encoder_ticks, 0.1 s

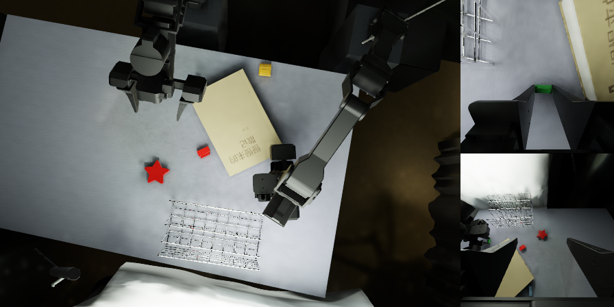R joints 1 71 72 -44 0 1, 352 -245 267, 74 2 -68, 0 -100 -2, 85. L joints -21 138 117 -64 6 54, 446 57 17, 3 -13 -99, -97 -25 0, 23. Camera 460 -75 1239, -5 0 -100, -20 98 1
2054,2851,2873,1544,2044,2061,85,1808,3620,3375,1321,2121,2665,23

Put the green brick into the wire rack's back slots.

2054,2869,2873,1552,2044,2059,64,1804,3601,3358,1324,2118,2657,0
